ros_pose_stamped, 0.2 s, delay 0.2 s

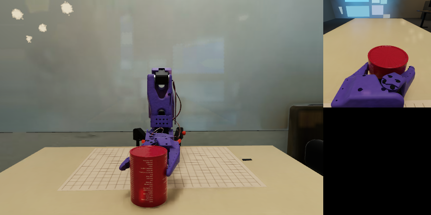R 278 19 55, 98 9 -19, 9 -100 0, 73. Camera 657 56 213, -99 -8 -12, -8 100 0
pose: {position: {x: 0.2783, y: 0.0187, z: 0.0553}, orientation: {x: -0.769, y: -0.032, z: -0.638, w: 0.029}}
gripper: {position: 0.0734}

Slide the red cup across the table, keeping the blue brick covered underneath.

pose: {position: {x: 0.2737, y: 0.0102, z: 0.0561}, orientation: {x: -0.766, y: -0.027, z: -0.642, w: 0.026}}
gripper: {position: 0.0320}
